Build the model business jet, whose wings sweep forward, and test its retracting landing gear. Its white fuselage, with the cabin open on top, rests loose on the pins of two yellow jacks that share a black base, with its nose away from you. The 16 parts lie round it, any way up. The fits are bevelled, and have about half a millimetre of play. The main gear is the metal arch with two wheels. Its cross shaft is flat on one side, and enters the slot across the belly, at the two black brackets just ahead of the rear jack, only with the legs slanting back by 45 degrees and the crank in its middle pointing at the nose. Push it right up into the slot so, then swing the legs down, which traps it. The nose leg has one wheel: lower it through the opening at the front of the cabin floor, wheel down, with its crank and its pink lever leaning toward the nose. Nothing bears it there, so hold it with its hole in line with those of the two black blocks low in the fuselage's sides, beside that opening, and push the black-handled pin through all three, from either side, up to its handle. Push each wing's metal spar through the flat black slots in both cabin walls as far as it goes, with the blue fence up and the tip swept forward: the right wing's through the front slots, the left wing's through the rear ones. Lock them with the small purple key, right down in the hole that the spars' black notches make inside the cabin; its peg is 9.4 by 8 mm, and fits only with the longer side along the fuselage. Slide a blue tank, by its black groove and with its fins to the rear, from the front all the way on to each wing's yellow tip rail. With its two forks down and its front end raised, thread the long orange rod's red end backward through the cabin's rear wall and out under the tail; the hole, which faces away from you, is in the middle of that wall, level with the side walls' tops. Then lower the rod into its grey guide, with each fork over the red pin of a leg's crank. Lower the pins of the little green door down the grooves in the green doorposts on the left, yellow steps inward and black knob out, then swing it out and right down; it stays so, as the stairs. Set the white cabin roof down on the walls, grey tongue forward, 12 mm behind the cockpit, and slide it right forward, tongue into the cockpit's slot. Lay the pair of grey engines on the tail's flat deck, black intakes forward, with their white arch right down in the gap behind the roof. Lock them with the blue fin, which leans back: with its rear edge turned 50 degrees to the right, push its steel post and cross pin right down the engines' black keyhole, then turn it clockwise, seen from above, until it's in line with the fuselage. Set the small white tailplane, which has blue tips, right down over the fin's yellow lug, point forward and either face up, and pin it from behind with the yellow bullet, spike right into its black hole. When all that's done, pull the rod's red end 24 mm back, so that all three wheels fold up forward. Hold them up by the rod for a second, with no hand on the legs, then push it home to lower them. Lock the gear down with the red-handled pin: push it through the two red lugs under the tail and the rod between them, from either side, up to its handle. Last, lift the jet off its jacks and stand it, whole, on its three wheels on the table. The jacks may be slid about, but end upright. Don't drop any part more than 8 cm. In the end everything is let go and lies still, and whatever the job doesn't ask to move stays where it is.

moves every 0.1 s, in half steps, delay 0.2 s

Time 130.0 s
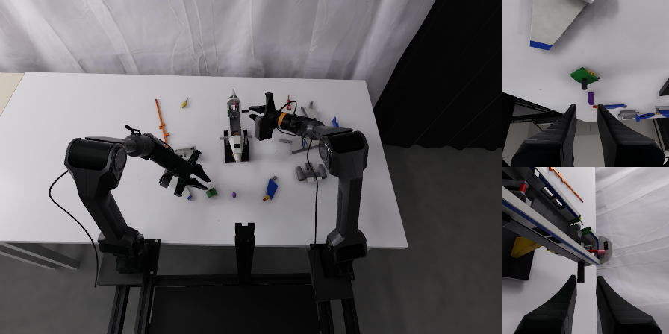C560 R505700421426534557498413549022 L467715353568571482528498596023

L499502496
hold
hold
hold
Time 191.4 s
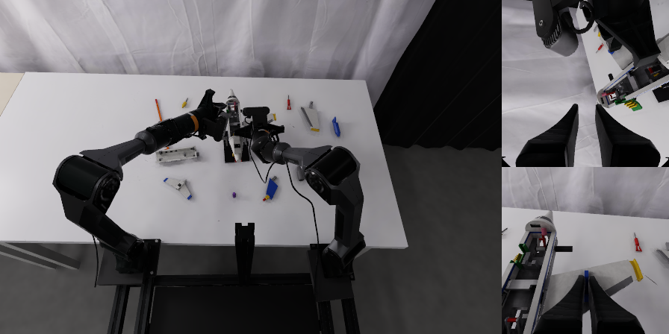C560 R509698408493551586600498509005 L482674402556541572477591466019

R496502501
R496502501
R496502501
R496502501
R496502501
R496502501
R496502499499498502514
R498502499499498502507
hold
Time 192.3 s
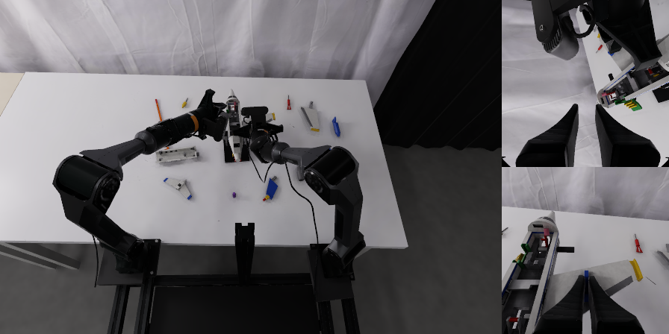C560 R508698408494551586600498509007 L482674402556541572477591466019

R499506496
R499506496
R499506496
R501504496
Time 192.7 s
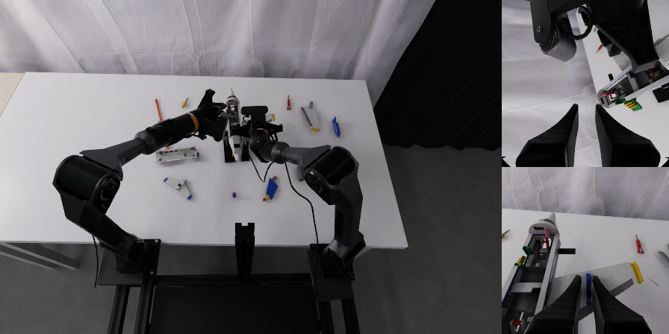C560 R508698408493551586600499509012 L482674402556541572477591466019

R501504496
R501504498
hold
hold
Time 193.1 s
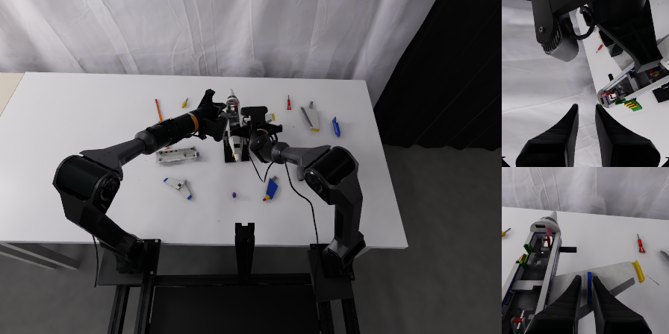C560 R507698408492551586600499510012 L482674402556541572477591466019

hold
hold
hold
R500498500
R498498499
R496498499
R494498499
R494498499
R496498501
R496498501
R496498501
R496498501
R496498501
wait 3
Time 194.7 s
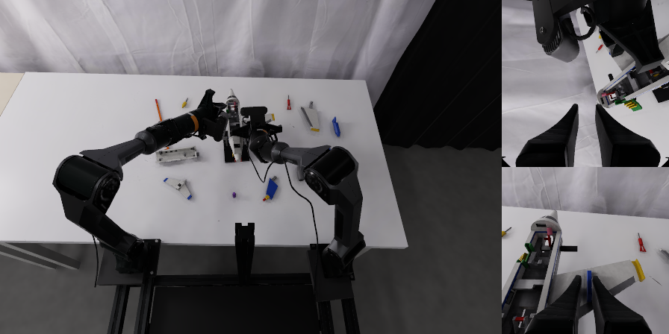C560 R507698408492552585600500509012 L482674402556541572477591466019

hold
R500500500501500498514
R500500500502500500514
R502500501500502500508
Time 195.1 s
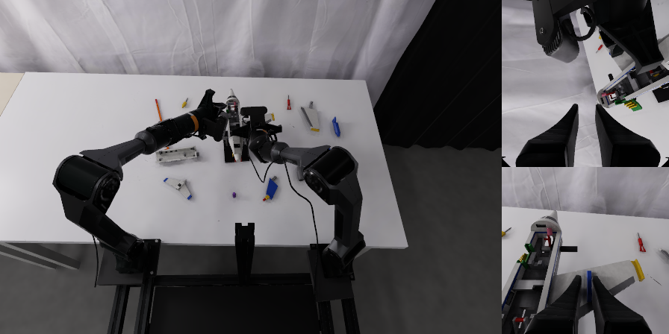C560 R507698407492551585600500509017 L482674402556541572477591466019

R505500503
R505500503
R504500501
R505490488
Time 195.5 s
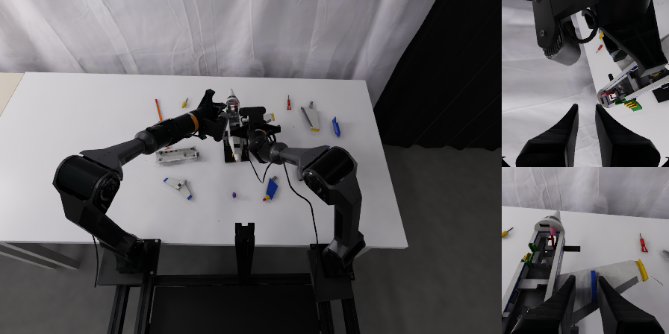C560 R506698407492551586600499510024 L482674402556541572477591466019

R507480476
R506470464
R506462457
R505470470
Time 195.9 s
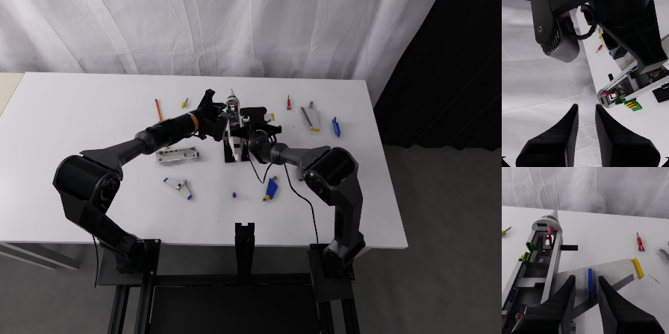C560 R507697405493552585600499509024 L482674402556541572477591466019

R504482483
R502492491
R503494495
R503494495
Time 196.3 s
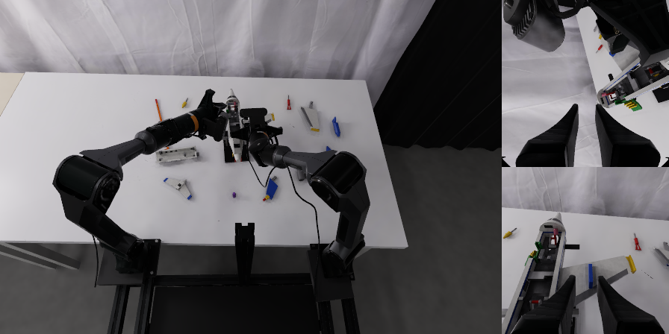C560 R507694402493551586600499509024 L482674402556541572477591466019

R503494495
R501496496
R501498498
R500498498
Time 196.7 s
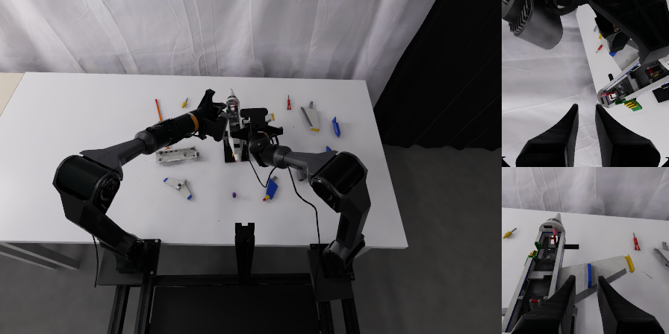C560 R507693402493551586600499509024 L482674402556541572477591466019

hold
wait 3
R514490515504500499507
R530480530508502498507
R546470545510504498516
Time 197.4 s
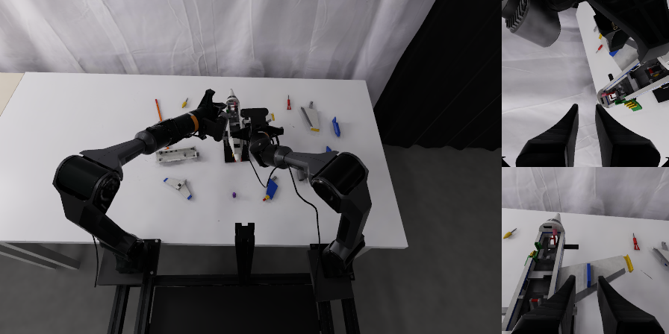C560 R508693402494551586600499508029 L482674402556541572477591466019

R556462554512504497513
R554460555512502499507
R554456553512502499514
R555456550512502499513
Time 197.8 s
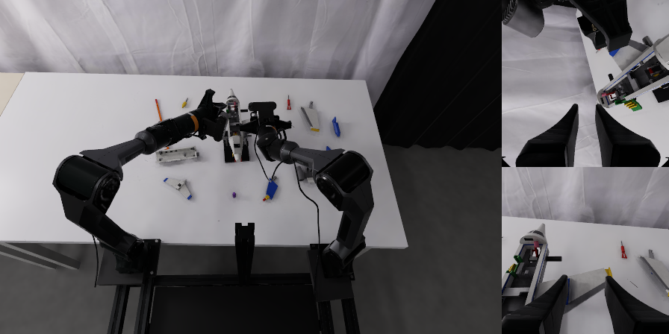C560 R517689409498547588600496504042 L482674402556541572477591466019

R557456550512502499507
R563458547514502497506
R568462543511504495505
R569464539511504495500
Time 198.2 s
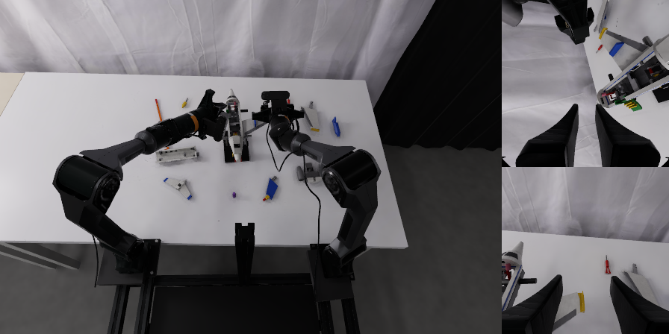C560 R529682417502541591600493501058 L482674402556541572477591466019

R573476538511504493500
R575488538511504493500
R575496538509506494500
R574520536506506492500
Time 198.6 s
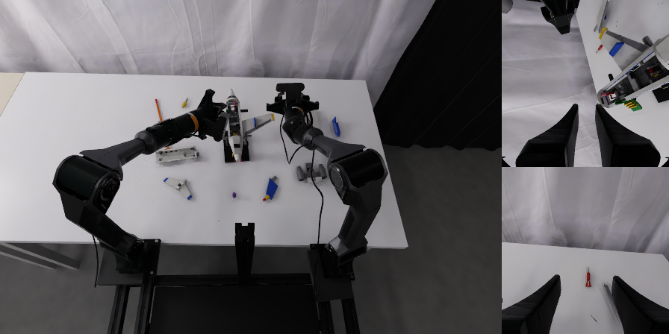C560 R541678422507535593599490497059 L482674402556541572477591466019

R573542532504506491500
R573552532504506491500
R568562527503504495500
R561570522
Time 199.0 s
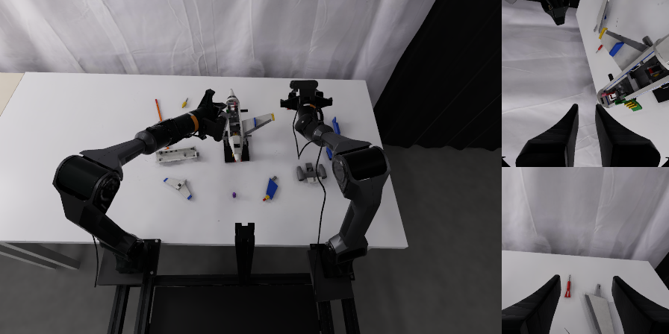C560 R553682427511531594599486493059 L482674402556541572477591466019

R556576517502500500500
R548582511500494502500
R540586505499490506500
R533588502498486511500
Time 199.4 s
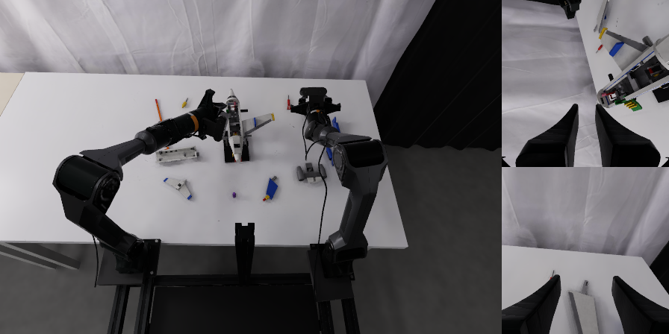C560 R563693430513531594598485492059 L482674402556541572477591466019

R521586495495486515500
R512580491494486516500
R507570488492486516500
R505560488493488514500
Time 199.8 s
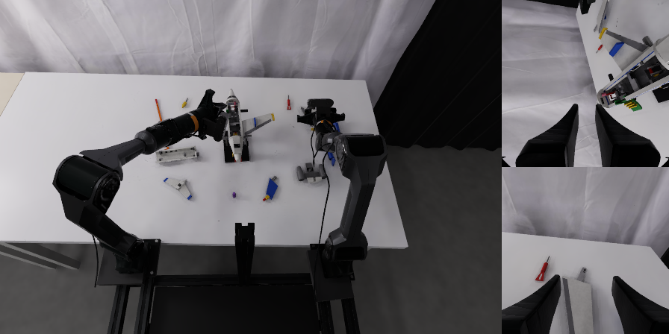C560 R567705429504533594600491499059 L482674402556541572477591466019

R504546491495490512500
R500540490497492511500
R500536490496494509500
R500532490496496509500
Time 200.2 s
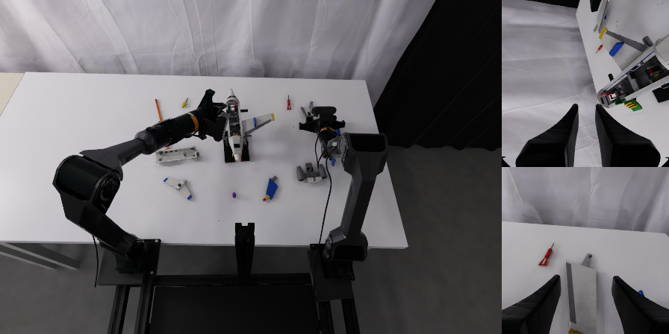C560 R568713427496536593600498505059 L482674402556541572477591466019

R502530491494496508500
R502530491494496508500
R502530491496496507500
R500530490496496507500
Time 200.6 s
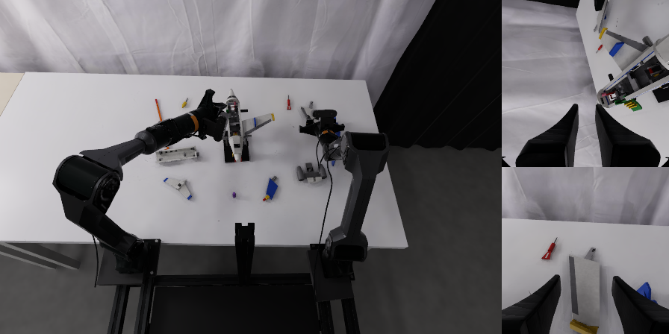C560 R568715426493537593600501507059 L482674402556541572477591466019

R500524492496498507500
R501518496497498505500
R501516498
R503514497
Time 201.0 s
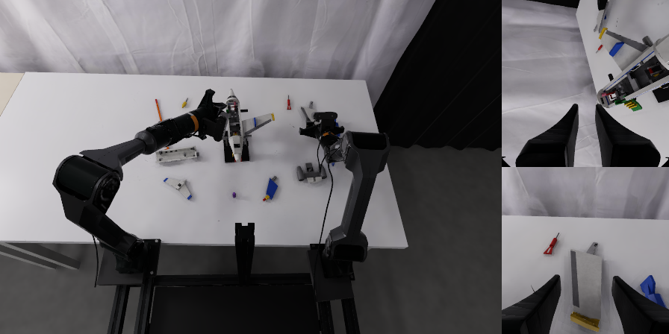C560 R567717425491538592600503508059 L482674402556541572477591466019

R501514498
R503512497
R501510498
R502506500
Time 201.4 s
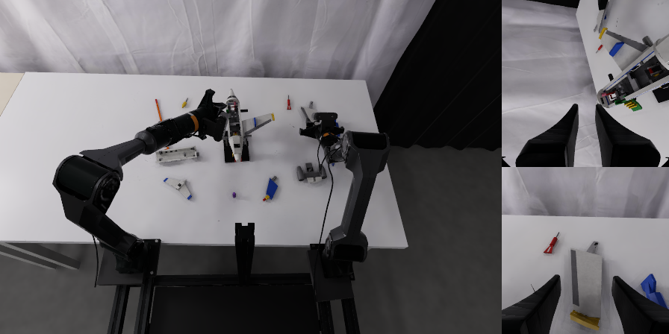C560 R568718425491539592600504509059 L482674402556541572477591466019

hold
hold
hold
hold
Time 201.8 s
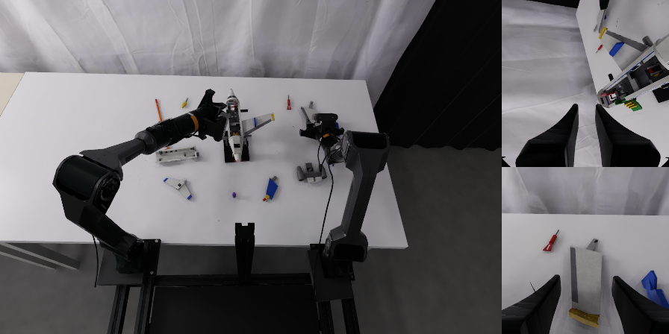C560 R568719425490539592600505509059 L482674402556541572477591466019

R498508511
R496516517
R495518524
R496510519
R496506517
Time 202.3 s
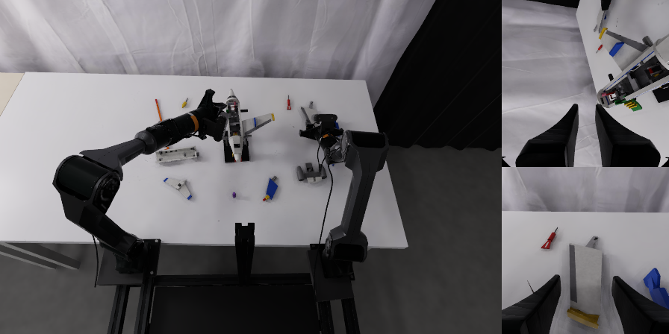C560 R568722427490540591600505509059 L482674402556541572477591466019

R495506515
R494506518
R492506518
R494506520
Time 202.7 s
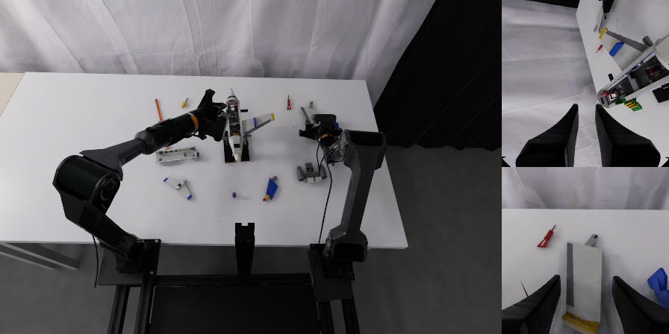C560 R568724428490540591600505509059 L482674402556541572477591466019

R496504517
R497500513
R496496509
R498496507
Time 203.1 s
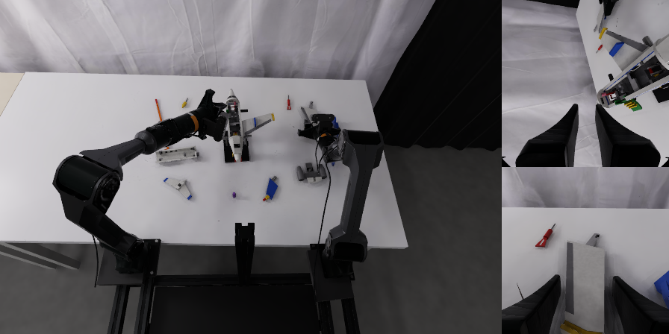C560 R567726430490540591599505509059 L482674402556541572477591466019

R498496507
R499496506
R498494507
R499496504
hold
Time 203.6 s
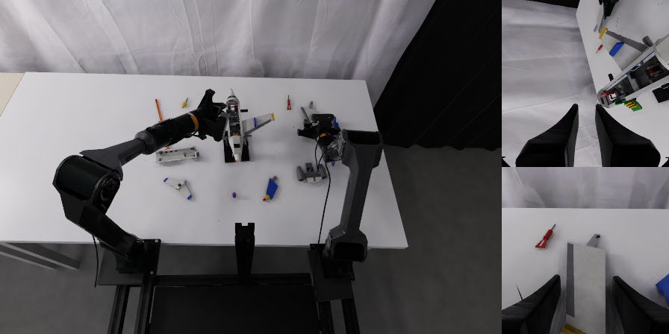C560 R567725431490539591599505509059 L482674402556541572477591466019

hold
hold
R500500500498500499460
R500502500498500499460
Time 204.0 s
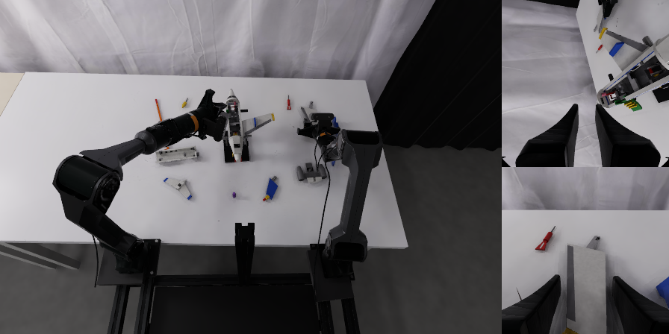C560 R567725431490539592600505508052 L482674402556541572477591466019

R500502500498500499460
R500500498498500499460
R500500498498500500460
R500500498498500500460
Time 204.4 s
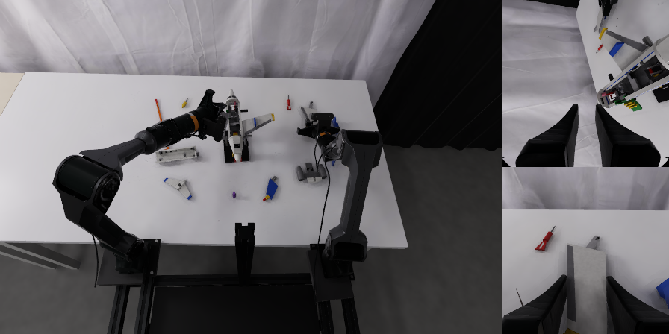C560 R567725431490539592600505508043 L482674402556541572477591466019

hold
hold
hold
hold
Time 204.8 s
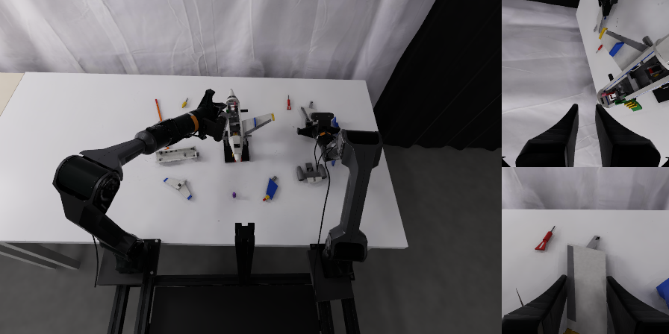C560 R567725431490539591600505508043 L482674402556541572477591466019

hold
hold
R500478498 L501490498512510505500
R497454497 L505482497524518513500
R478436487499494506490 L507476494530524515500
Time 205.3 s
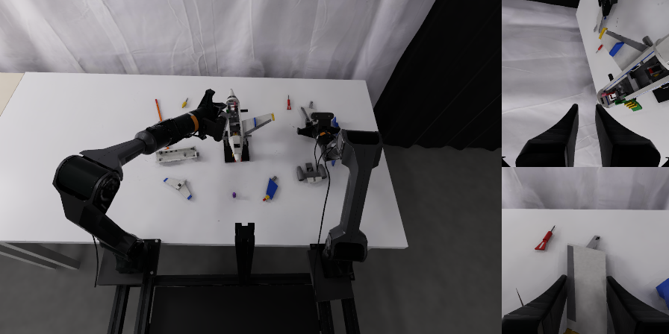C560 R567725431491540591600505508043 L482674402556541572476591467019

R458424481503490514490 L504476493533524517500
R447426478504488516490 L501482494528520516500
R440430473502486518490 L501486494526520514500
R440432471500486518490 L501488494526518514500
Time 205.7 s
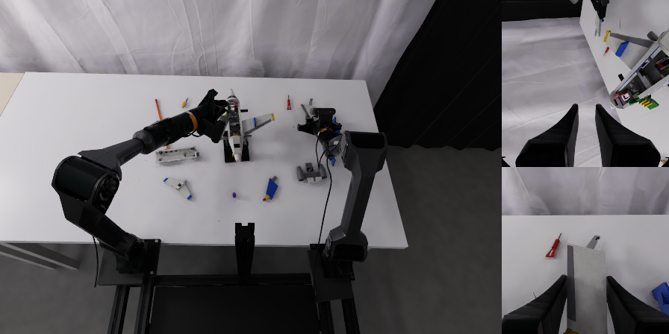C560 R563715428487541590599509510043 L484669401563533571466593486019

R437432470501486520490 L501486494526518514500
R449446477502488516490 L501492494519514510500
R449446477502488516490 L499492494519514510500
R446442474502488516490 L501490494521516511500
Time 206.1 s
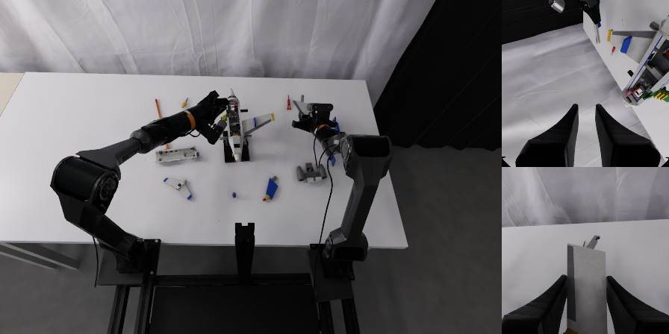C560 R553705423476541588597520517043 L484667400567528568459591503019

R439434469501486520490 L501488494524518513500
R449444475502488516490 L501492494519514510500
R449444475502488516490 L501490496519514510500
R446444472500488516490 L501488496521516511500
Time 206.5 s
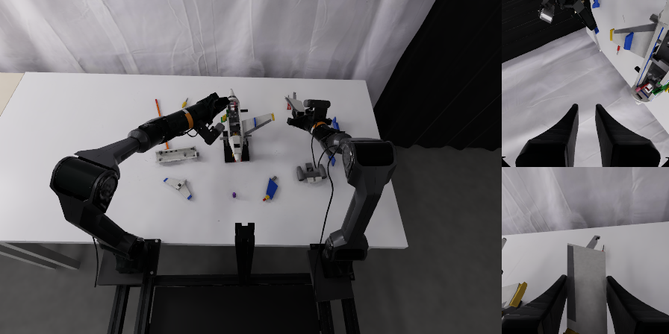C560 R546697419468539587594528521043 L485665399571525566455588514019

R439436467500486518490 L501484496524518513500
R449446475500488516490 L501486498521514511500
R448446473500486516490 L502488500521514511500
R446444472500486518490 L502486500521516511500
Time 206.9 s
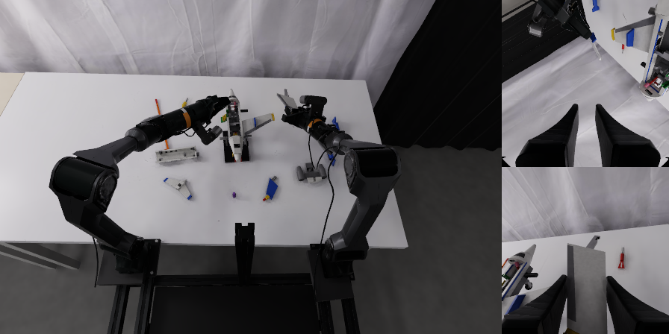C560 R538689415461537584590536526043 L485663398575522562452583527019

R439434467501486520490 L502484500524518513500
R448444473502488516490 L500492500519514510500
R448444473500488516490 L500494500519514510500
R446442472500486516490 L502496500519516512500
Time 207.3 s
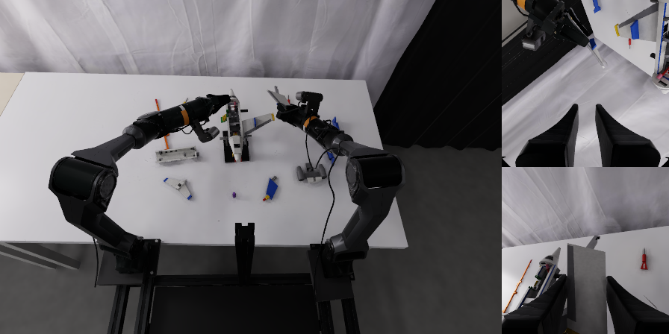C560 R529680410452534581584545531043 L486659397579519558451576542019

R441432469500486518490 L502494500524518513500
R451440475502488516490 L502498500517514512500
R449438475502488516490 L500498500517514512500
R444434474502486518490 L500496502519516512500
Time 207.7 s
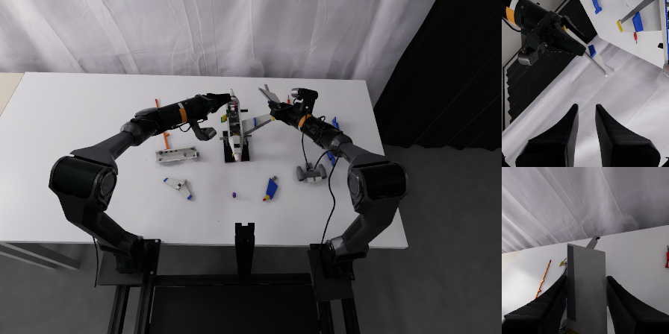C560 R522674406445531578578552534043 L486657396582517554450569553019

R439426469503486520490 L500494502524518513500
R451438475502488516490 L500498502517514510500
R451438475502488516490 L500500500517514510500
R448438473502488516490 L500498500519514512500
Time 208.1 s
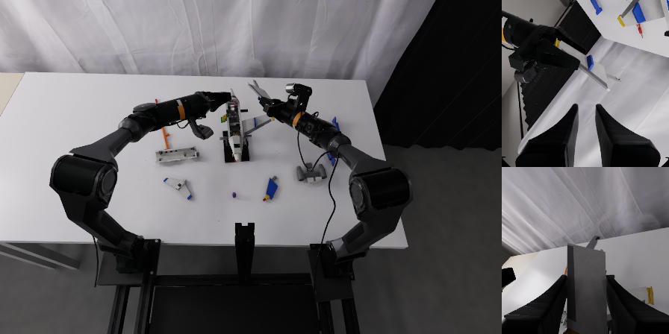C560 R513665401438526574571560538043 L487654396586516549452559565019

R448436473502488516490 L500498500519516512500
R453440474502488516490 L500498502517514510500
R460448479501488514490 L500500502517514510500
R467454481503490512490 L500500502517514510500
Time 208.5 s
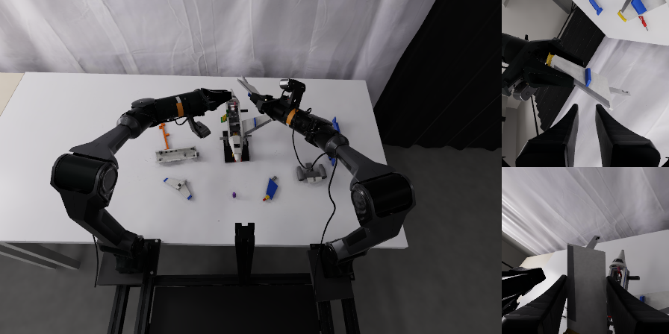C560 R506657398432522570564565541043 L487652395589516544455549574019

R472460484502492510490 L499502502517512510500
R474462486504492507490 L499502502514510509500
R479466489504494507490 L497504503512508507500
R483470490503494505490 L497506503510508506500
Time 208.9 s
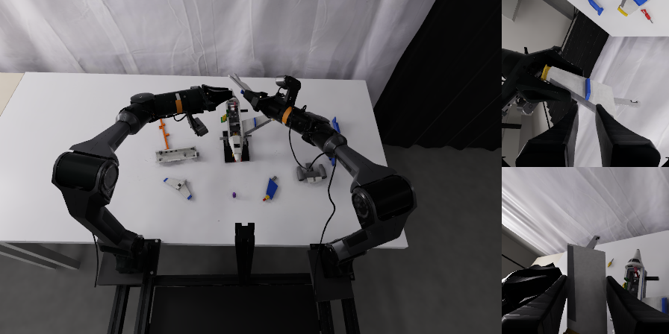C560 R502653396429520568559568542043 L488651395590516540457540581019

R488476493503496503490 L497502503513512509500
R493480496 L499498502519514512500
R495482497 L500496500524518515500
R495482497505498503490 L499502502517514512500
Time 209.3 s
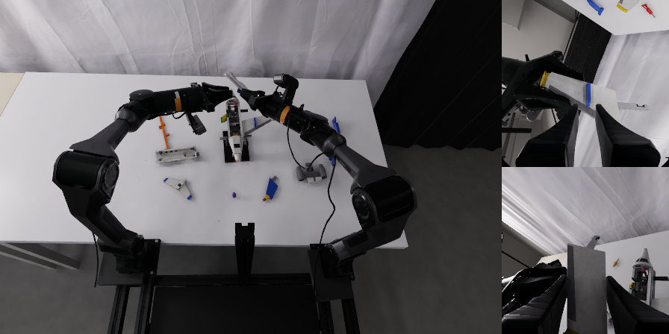C560 R501652395429519567558569542043 L488649394592516536460534585019

R495482497505498503490 L497508505508508508500
R495482497506498501490 L495512505
R498484499 L496512507
R498490499 L496512507
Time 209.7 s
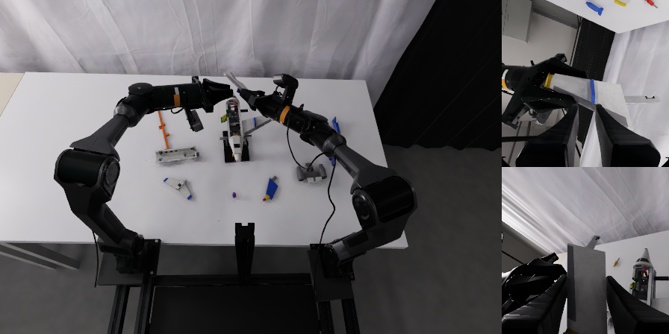C560 R501651395428519567558569543043 L488648394593518532464525590019

R498494499 L496510507
L495510505
L497506503
hold
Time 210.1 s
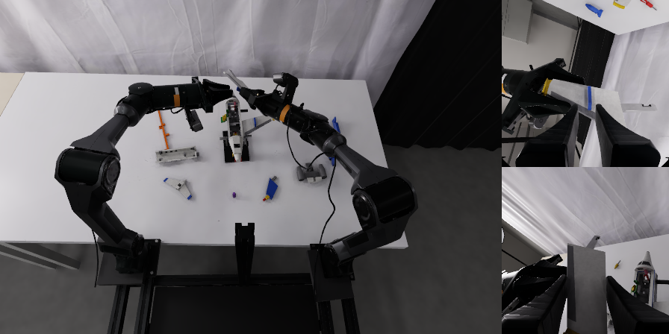C560 R500650395428518567558568544043 L488649394593519532464526590019

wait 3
L511502503
L520504507
L527504510
L529504511
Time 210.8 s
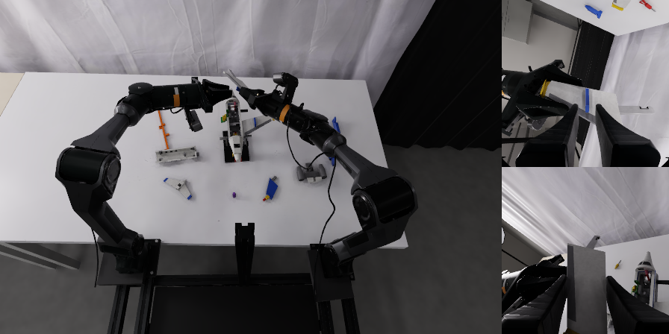C560 R500650395428517567558568544043 L489650395593519531465526590019

L525504510
L517502510
L516500508
L517500510
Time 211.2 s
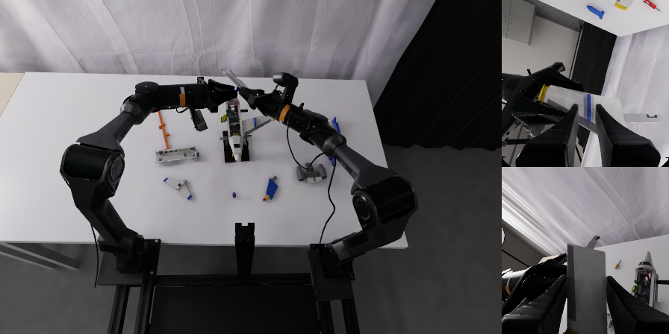C560 R500650395428517567558568544043 L492651396593519530465525590019

L521500509
L519500510
L514500507
L510498506
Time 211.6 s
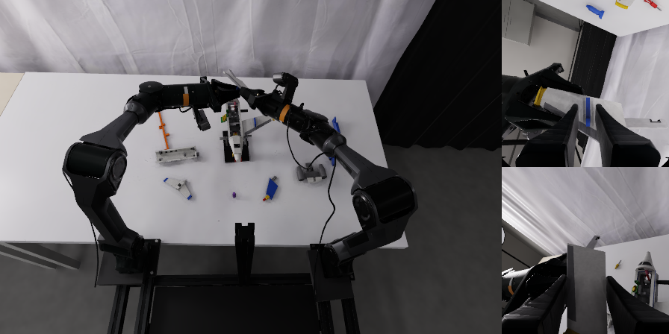C560 R500650395428517567558568544043 L494651396593519530466525591019

L505498505
L505498505
L505498505
L505498505
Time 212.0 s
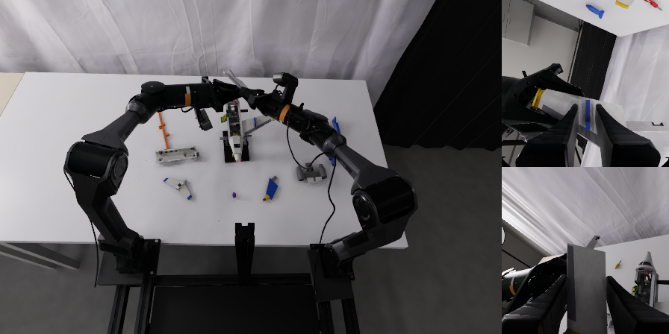C560 R500650395428517567558568544043 L495652397593519530465525590019

L503498503
hold
hold
hold
hold
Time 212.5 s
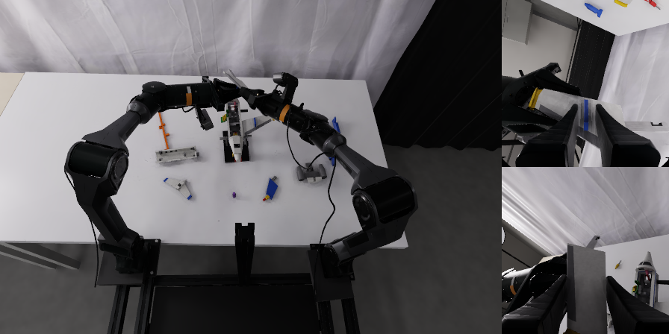C560 R500650395428517567558568544043 L495652398593519532464525590019

hold
L501498498
L501496498500498502500
L501496498
hold
L500496498
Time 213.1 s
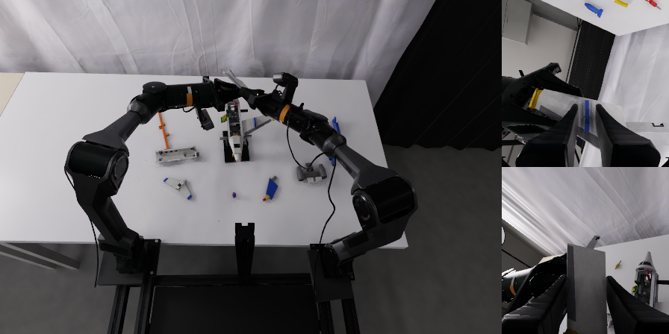C560 R500650395428517567558568544043 L495652397593519532464525590019

L499496496
L499494496
L499496496
L500496498
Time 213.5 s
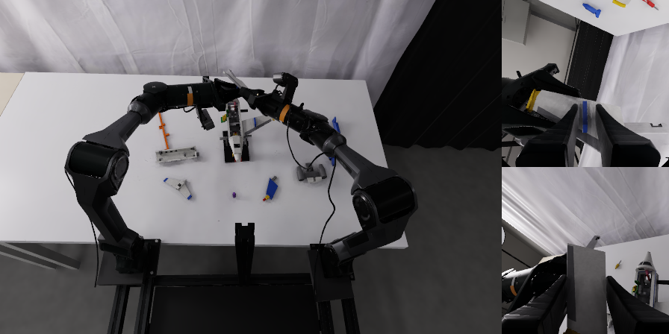C560 R500650395428517567558568544043 L495652398592520533463525590019

hold
L500500500498500500481
L500500500500500500481
L500498500500500500493
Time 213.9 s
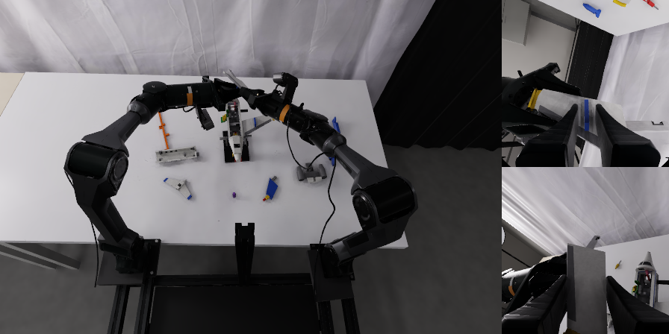C560 R500650395428517567558568544043 L495651397592520533463525590006

hold
hold
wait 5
R500502500500500500514
R500502500500500500510
